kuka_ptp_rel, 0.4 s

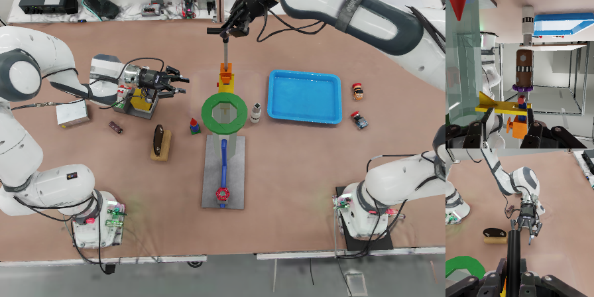R joints 8 -8 34 -101 34 121 -53, 393 -4 528, 4 61 -79, 100 -7 0, 17. L joints 15 24 -29 -129 -82 99 -29, 420 154 237, -24 -97 0, 97 -24 0, 41. Camera -194 11 1120, 37 1 -93, -3 -100 -2

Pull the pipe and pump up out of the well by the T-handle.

R: PTP_REL {A1 -0.08, A2 -0.41, A3 0.32, A4 -1.74, A5 0.73, A6 1.21, A7 -0.82}
R: GRIP(0.0)
L: GRIP(40.1)
